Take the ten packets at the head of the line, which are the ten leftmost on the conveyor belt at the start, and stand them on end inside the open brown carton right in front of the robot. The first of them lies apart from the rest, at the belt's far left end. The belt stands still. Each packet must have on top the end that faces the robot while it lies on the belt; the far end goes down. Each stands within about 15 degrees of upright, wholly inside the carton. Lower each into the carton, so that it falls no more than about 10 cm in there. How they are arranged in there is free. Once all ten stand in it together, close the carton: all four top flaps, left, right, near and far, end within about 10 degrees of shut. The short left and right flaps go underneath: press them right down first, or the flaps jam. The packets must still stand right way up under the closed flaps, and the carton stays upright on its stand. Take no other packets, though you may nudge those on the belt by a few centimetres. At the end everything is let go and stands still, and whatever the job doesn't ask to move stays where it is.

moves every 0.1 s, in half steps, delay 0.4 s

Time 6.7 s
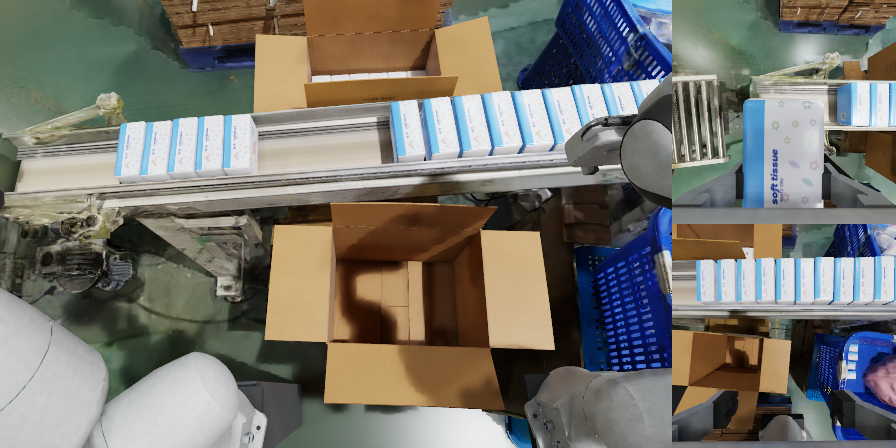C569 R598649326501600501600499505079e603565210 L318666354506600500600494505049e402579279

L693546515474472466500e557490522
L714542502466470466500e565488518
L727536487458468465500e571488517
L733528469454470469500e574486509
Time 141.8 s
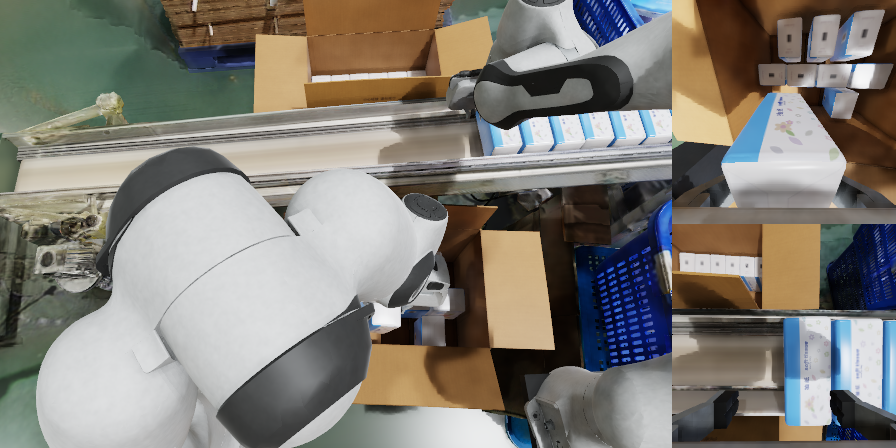C569 R573695381506600499600495505078e600574292 L516726287483591462599517496048e480578268

R502538504 L497560490
R492526501 L500560496
R480512501 L502562500
R466508500 L502562502
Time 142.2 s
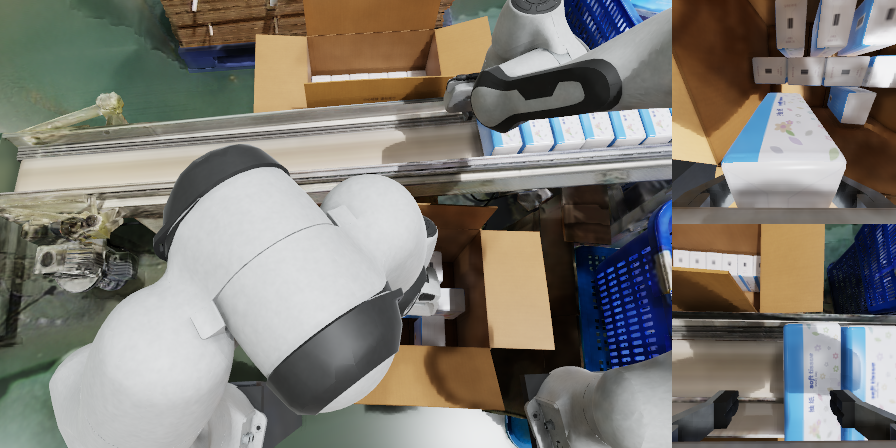C569 R573701383506600499600494506078e600577295 L514738285483591462599517496048e486586273

R462510499 L502562500
R476500498 L502560498
R490488499 L504560498
R518484505 L502562500
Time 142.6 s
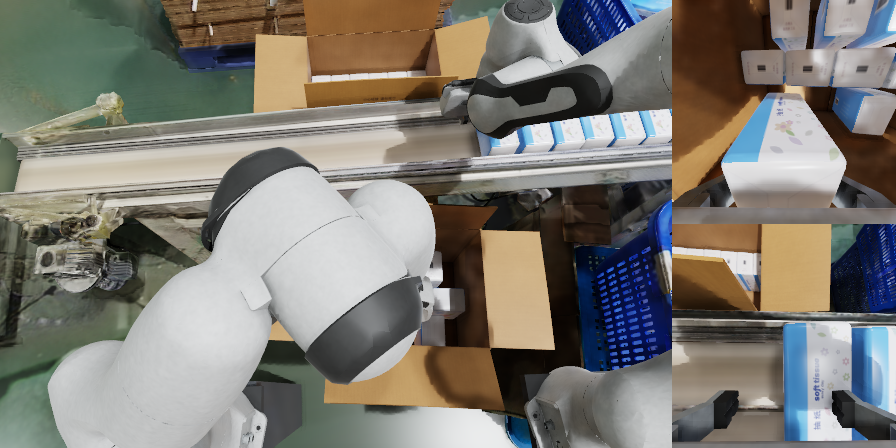C569 R571704384506600500600494506078e599579298 L513750284483591462599517496048e492595278

R534484508 L502562500
R536498508 L502562500
R522508505 L504562498
R504526502 L502562498
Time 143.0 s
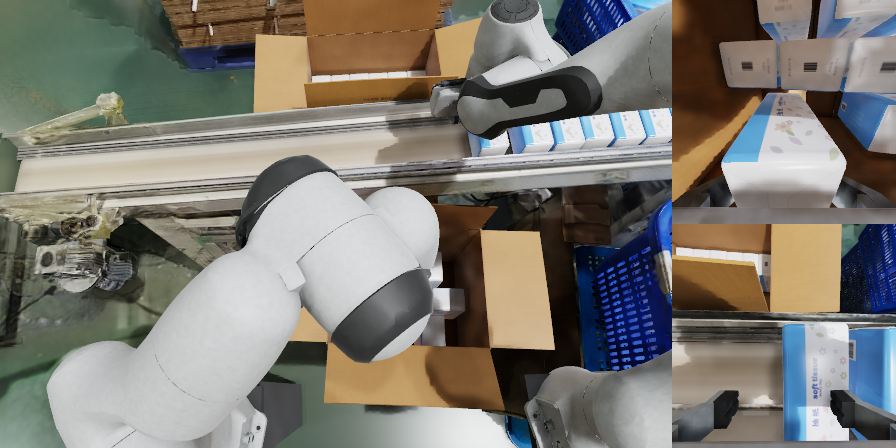C569 R568702384507600500600493506078e598579298 L513764284483591462599517496048e496608283

R502540502 L502562496
R502542502 L502550498
R502532504 L502538498
R500514504500498500467 L502516500
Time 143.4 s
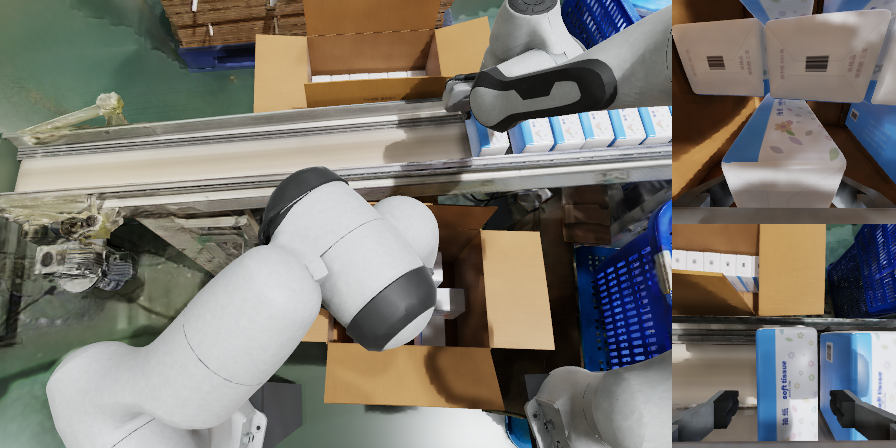C569 R573702385506600500600494505078e600579297 L513775284483591462599517496048e499618285

R500506504500498500467 L502504500
R500502502500500500481 L502500500500498500520
R500502502 L500500498498498500520
L500500498498500500513
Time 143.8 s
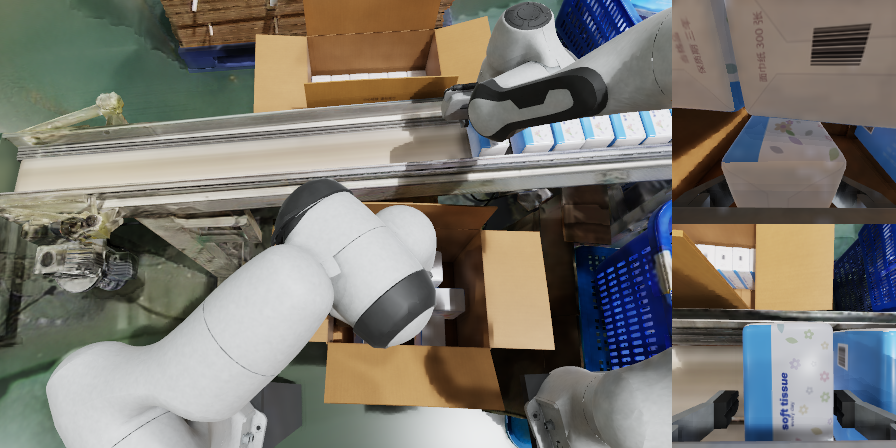C569 R573709385506600499600494506071e600582301 L513784284483591462599517496048e500627287

R500504502
R498490500 L504470506
R498476500 L507440513
R498464500 L507418515
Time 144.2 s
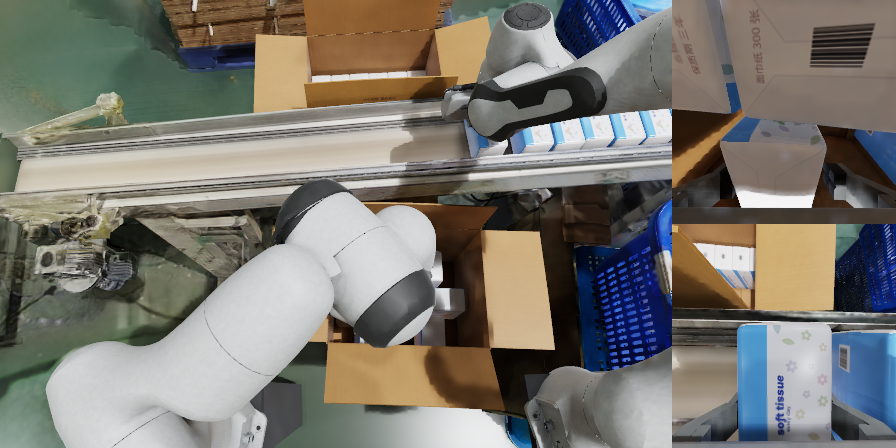C569 R573709385506600499600494506047e600582301 L513784284483591461599516496070e500627287

R498472498 L501446510
R498478496 L502458504
R498476496 L506450504
R498464498 L511424509
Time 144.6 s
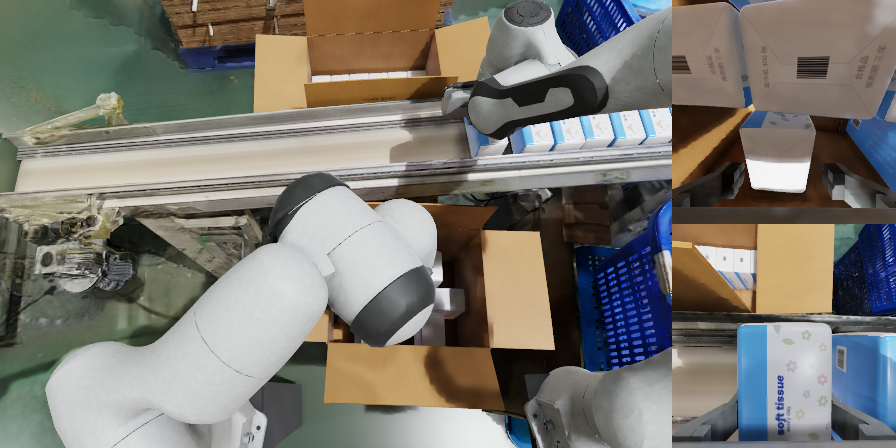C569 R573705386507600500600494506047e600581300 L515774286484591461599516496068e499620286

R498472496 L505442508
R498478496 L502454504
R498476496 L504450502e494456472
R498464498 L512424505e487436461
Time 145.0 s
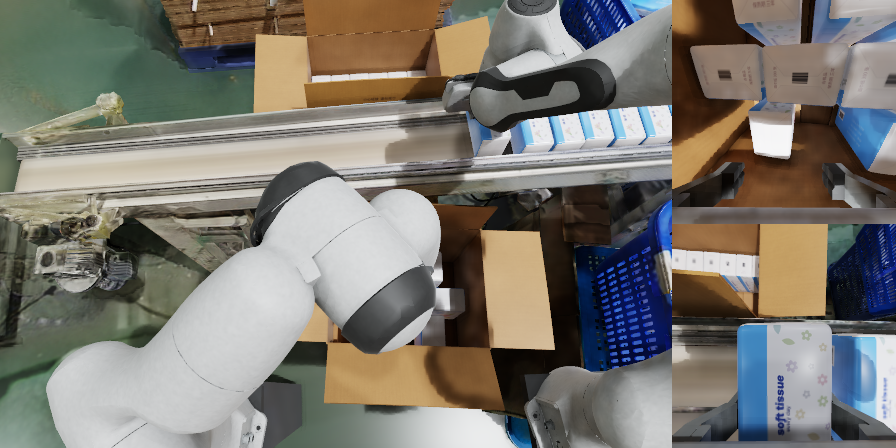C569 R573701386506600500600494506047e600579298 L517766287484591461599516496068e497611284

R496472496 L508442503
R498478494 L500454494502502500510
R501476492 L497452490504504498510
R503464492 L503426484506508496507
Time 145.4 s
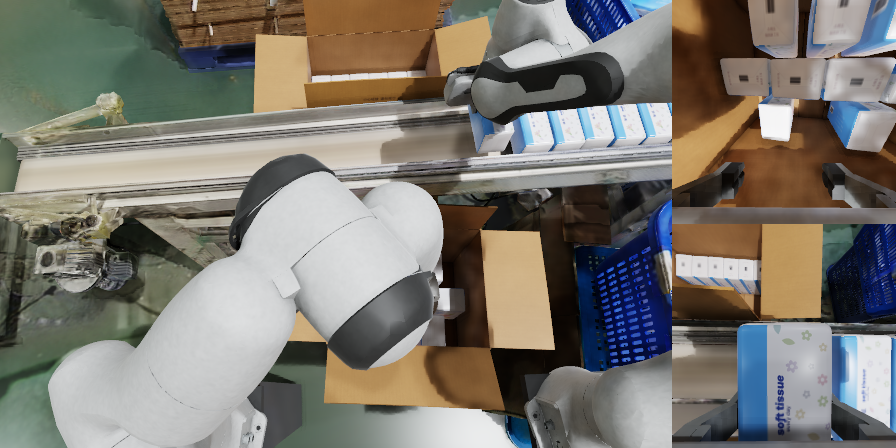C569 R573696386506600500600494506047e600577295 L518754289484591461599516496068e495601280

R501472492 L501444488504504498500
R503480488496502504500 L495454486504504498500
R505480482494506504500 L497452484506508496500
R509470481494506504500 L500428476508510497500
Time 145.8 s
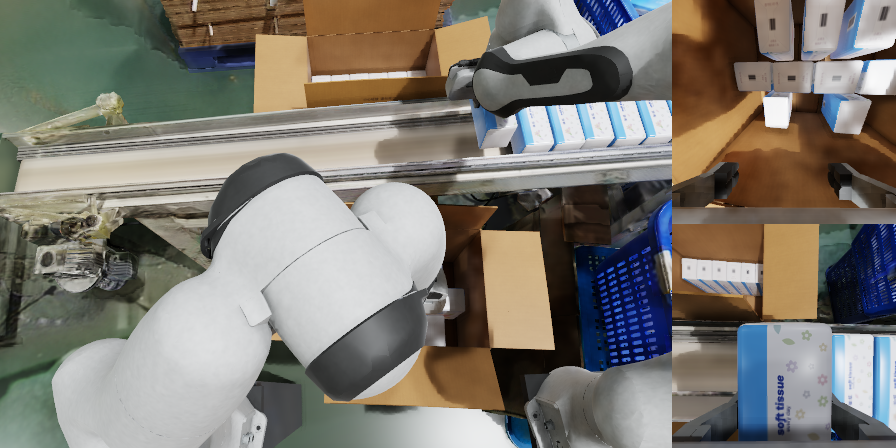C569 R573691385506600500600494506047e600574292 L520742287484592463599514494077e491591274

R503476484 L497448480506506498500
R503482484496504504500 L507456492504506498500
R507482480494506504500 L520452503504508498500
R510472477492506503500 L530430500506508496500
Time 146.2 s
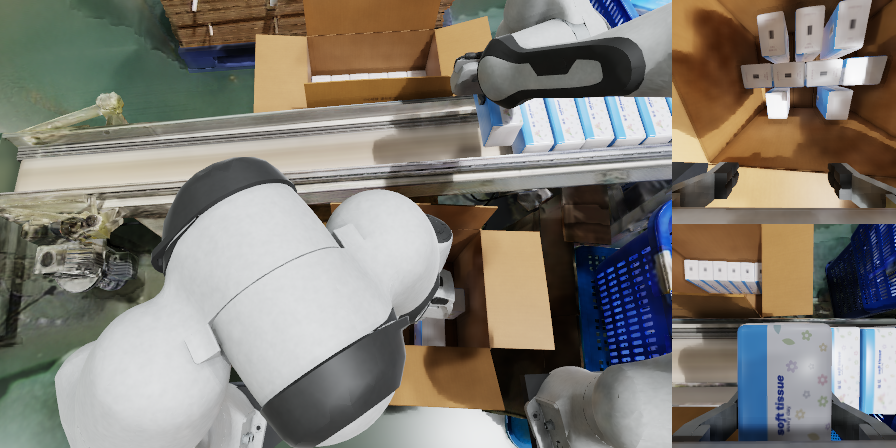C569 R574686383505600497600495503048e600572289 L521731284485593467599512490077e485581267

R503478482496504504500 L516450497504504498500
R505482478492508505500 L516468505504506498500
R512482471487514507500 L525470514504508498500
R517478461483516509500 L545458519508510497500
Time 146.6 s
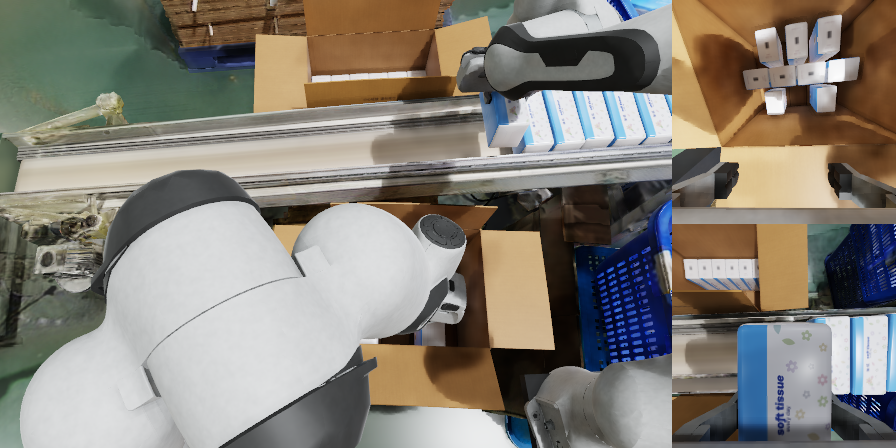C569 R576681379503600492600497500048e601570285 L525717282486595472598509484077e479573260

R515480459483514509500 L543456521510512495500
R515490457483514509500 L541466523510514495500
R517494459485516509500 L542468525510514495500
R517498459485516509500 L544466525510514495500
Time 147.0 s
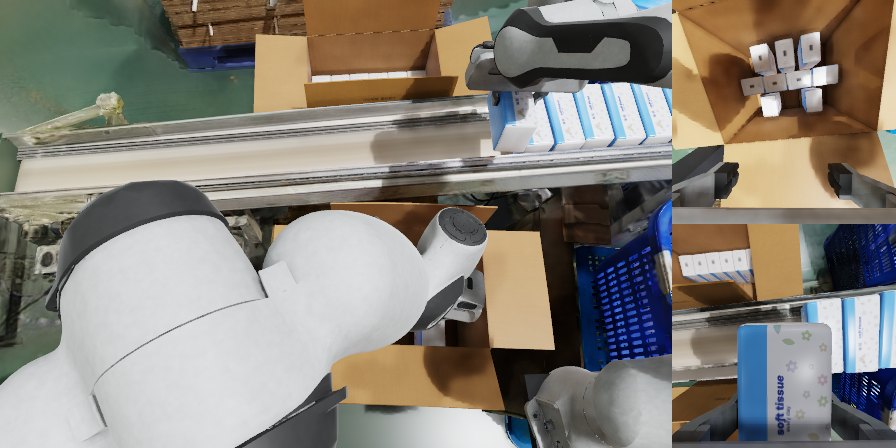C569 R577678375499599485600500492048e601568282 L529711284488596475598507480077e475570257

R517502457483514509500 L544466525511514493500
R517504459483514509500 L542466525508512495500
R517504461485516507500 L540466525508512495500
R517504459485516507500 L542466525510514495500
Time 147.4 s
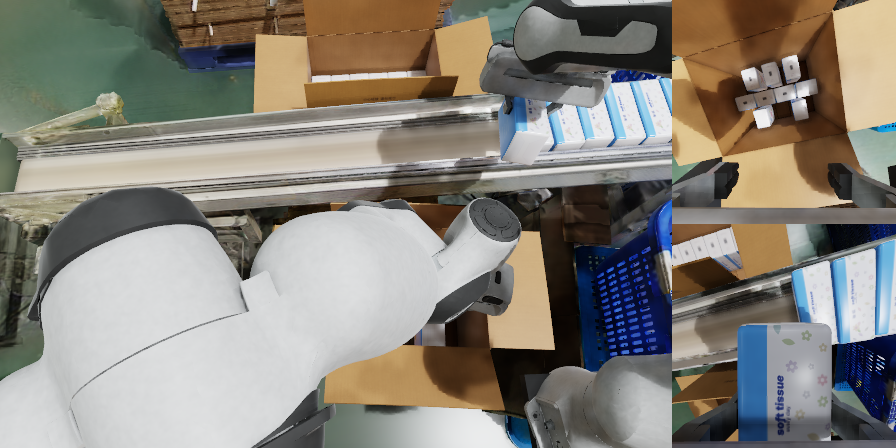C569 R581677367491596474598504481048e603566278 L539703289490598484596504471077e473569255

R515504459483514509500 L545466523510514495500
R517504459483516509500 L544466525510514495500
R517504461485516509500 L544466525511514493500
R517506459485516507500 L544470525511514493500
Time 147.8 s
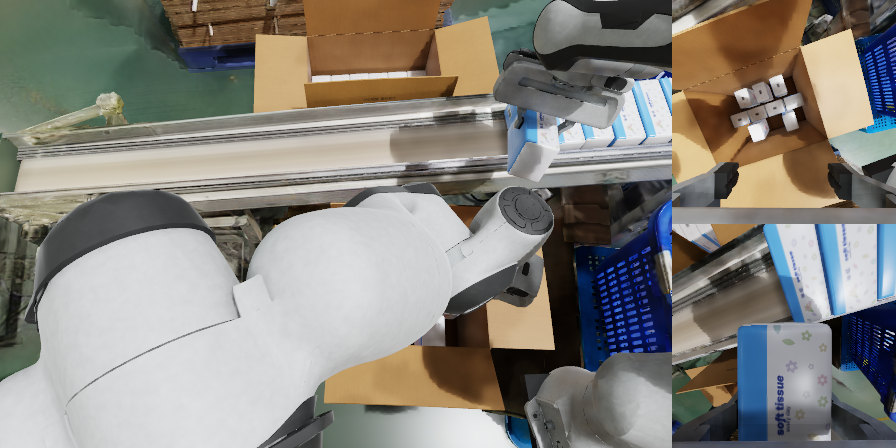C569 R585678358483592464595506469048e604565277 L548696294495599491592502462077e473568254

R515504459485514507500 L544470525510514495500
R517504461485516509500 L544468527510514495500
R517504461485516509500 L544466527510514495500
R517504459483516509500 L544468525508512495500
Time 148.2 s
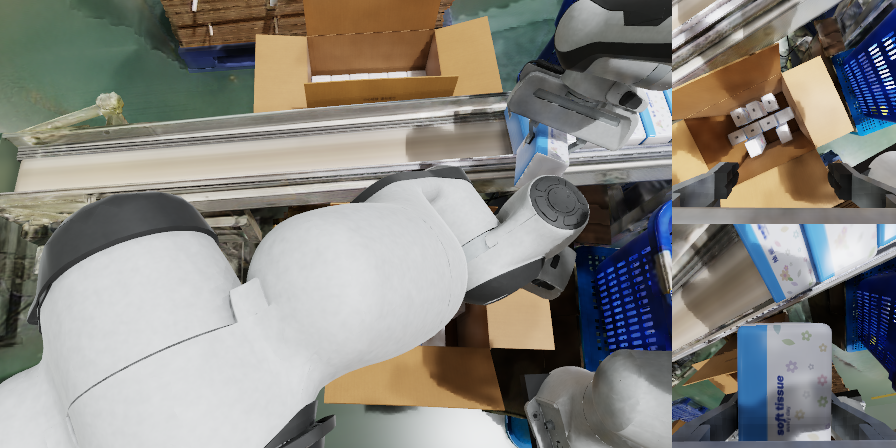C569 R589680349472585455590507456048e606565276 L559687299501600500587499451077e474569254

R515504461483516509500 L546470525508512495500
R515504461485516509500 L546470525510514495500
R517506461485516507500 L544468525511514493500
R508502476492508503500 L527482514506508496500
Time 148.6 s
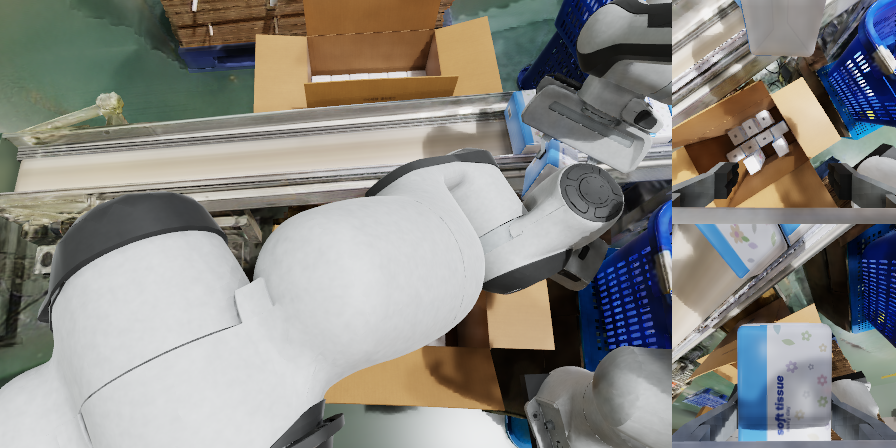C569 R592681342463578450585506447048e607565275 L567681304505600506583499444077e475569254

R507500482492508503500 L523486514504506496500
R505500480492510505500 L525484514506508496500
R512502473489510507500 L531476516506508496500
R507504486496506504500 L515490509504504500500
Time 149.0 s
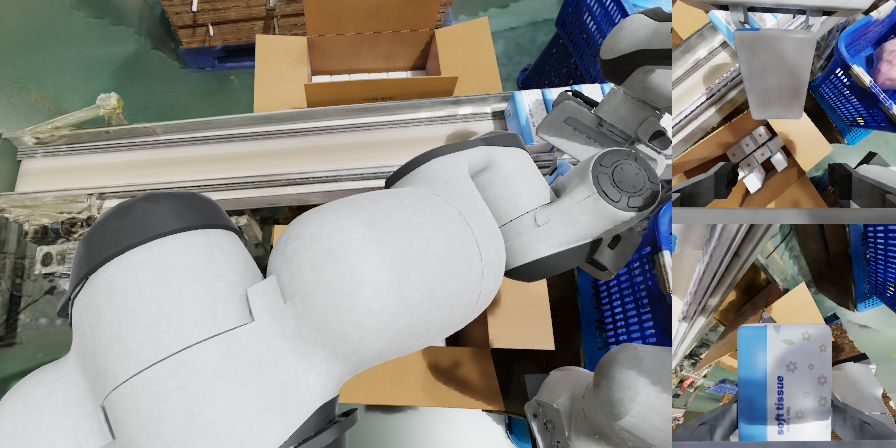C569 R596683334453570446578503437048e610565274 L577674309512599512577499436077e477571255

R501500492496504502500 L512494507504504498500
R501500490496506502500 L514492507504506498500
R505502486496506504500 L515490509504504498500
R505502488496506504500 L513492509502502500500
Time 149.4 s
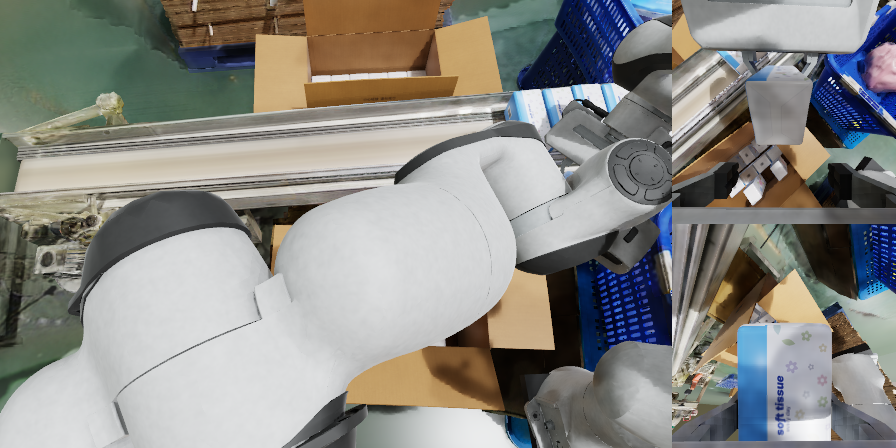C569 R598683330449566445574502433048e611565274 L581671311514598515574500432077e478571255

R501500492496504504500 L512494507502504498500
R501500492 L510494507
R505500492498504502500 L510494507502504498500
R503500492 L510496505
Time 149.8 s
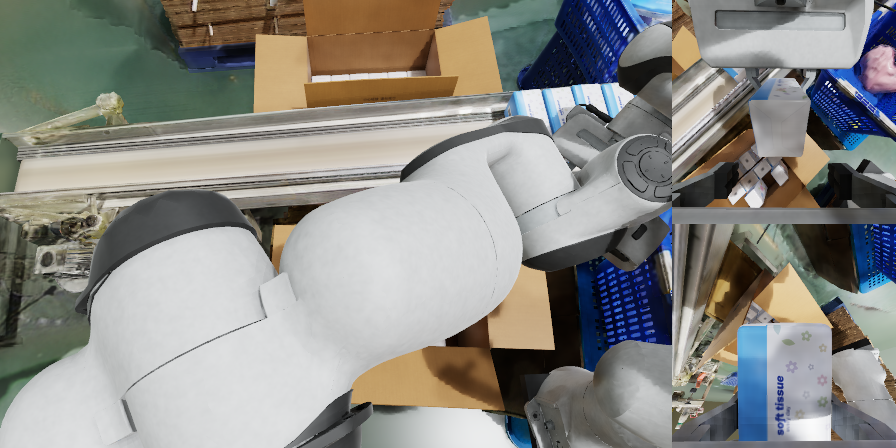C569 R598683328446564445572500431048e611565274 L584669312516597517572500430077e479572256

R500498496 L506498502
R498498498500502502507
hold
hold
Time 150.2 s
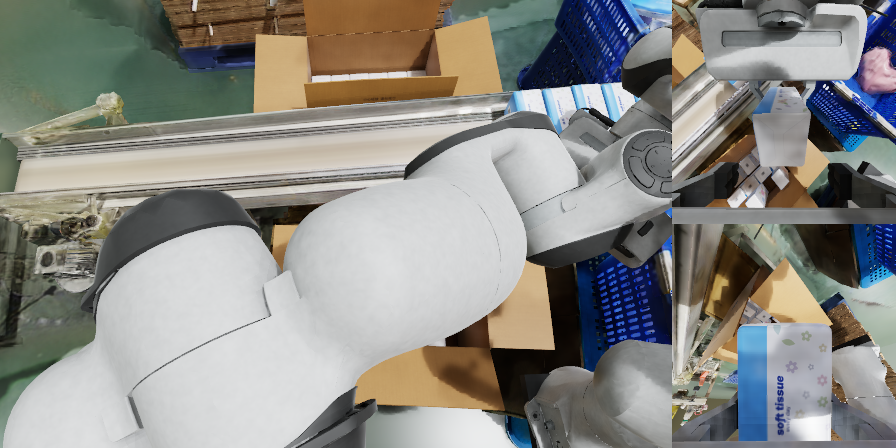C569 R599684327444562444571500429048e612565274 L586667314518597518570500428077e479572256

hold
hold
hold
hold
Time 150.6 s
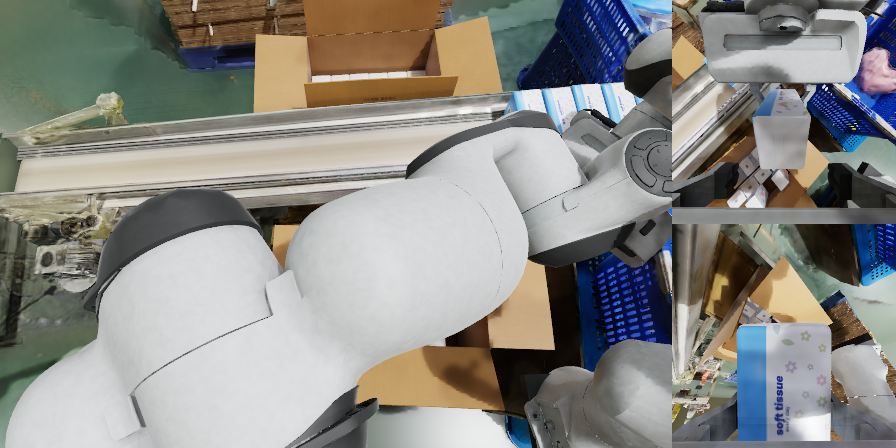C569 R599684326443561444570500429049e612565274 L586667314518597518570500428077e480573256

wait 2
L506514506
L513526513
L519536519
L519534519
L515528517
L517528517
L511518509500500498467
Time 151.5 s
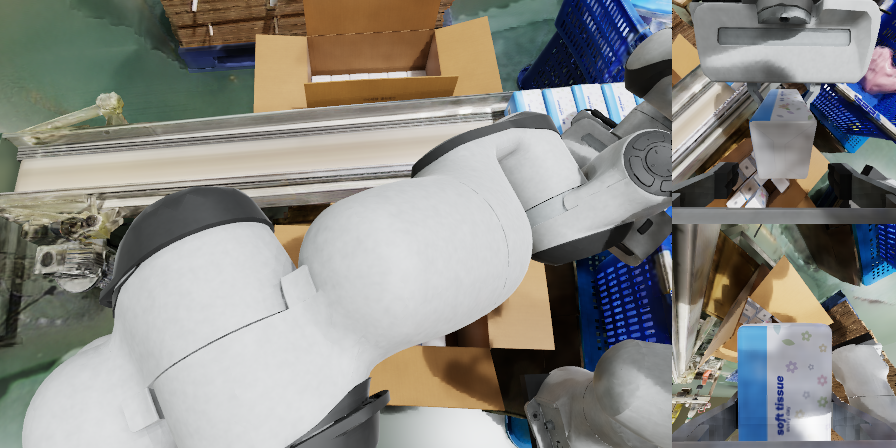C569 R599683326443561445570500428049e612565274 L588671316517597518570501428077e482575258

L506506502500500498467
L500496498500500500482
L498496498
L498498500
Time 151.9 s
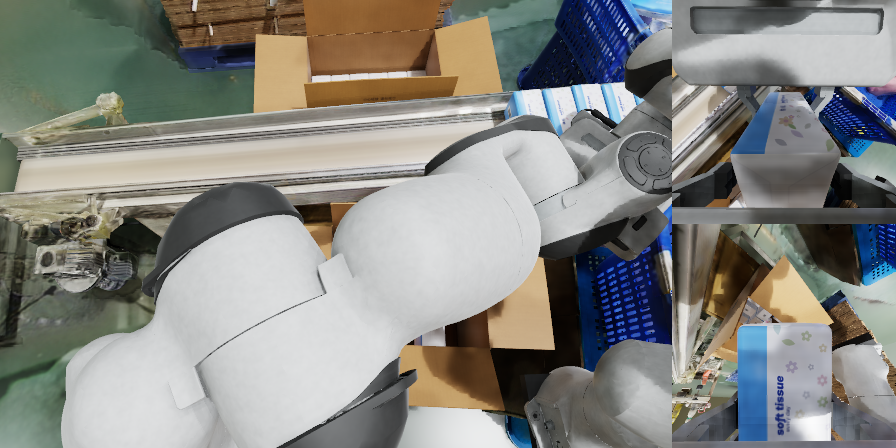C569 R599683326443561445570500428049e612565274 L591678320517597518570501428063e487579260

L498500500
R500502502500500500530
R502502502500500500530
R502500500500500500521
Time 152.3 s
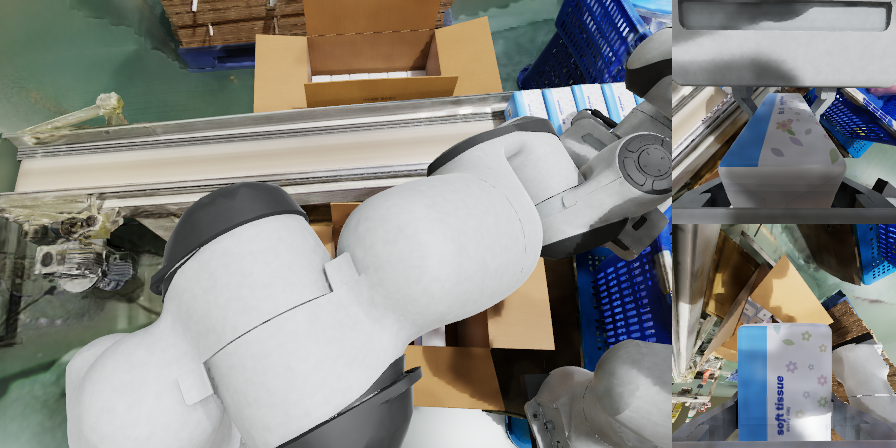C569 R599683326443561445570500428049e612565274 L591677319517597518570501428047e487580261

hold
R513484515
R528468528
R540480527500506498460 L481512491494492502500
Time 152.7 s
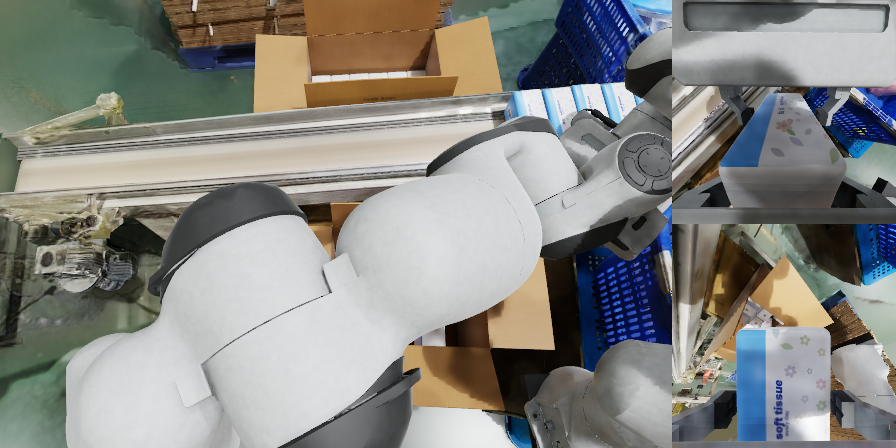C569 R599683326443561445570500428080e612565274 L591677319517597518570501428048e487580260

R541508513498512496460 L461520479488486505500
R527544492500520494460 L448524474485484507500
R515554485502526494460 L450520475486484505500
R507556478505530492480 L450522475486484505500
